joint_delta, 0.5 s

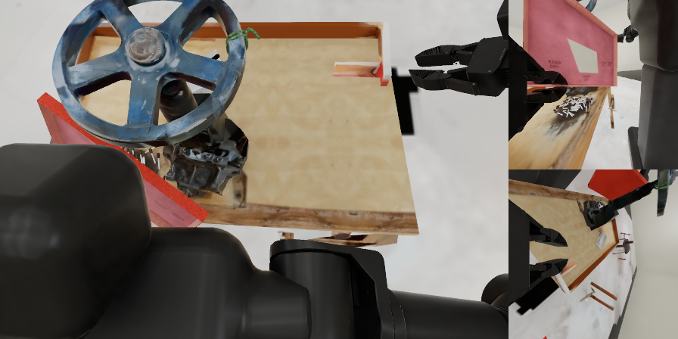R joints 4 -67 -23 -90 -31 20 83, 440 -449 211, 39 72 -57, 88 -47 0, 28. L joints -88 96 -115 -116 -58 -40 30, 279 209 106, 22 -92 -34, 7 36 -93, 3. Camera -1 -201 854, 35 7 -93, 2 -100 -7

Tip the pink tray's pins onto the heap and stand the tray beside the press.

R500500500500500500500501 L523486469384585567346497
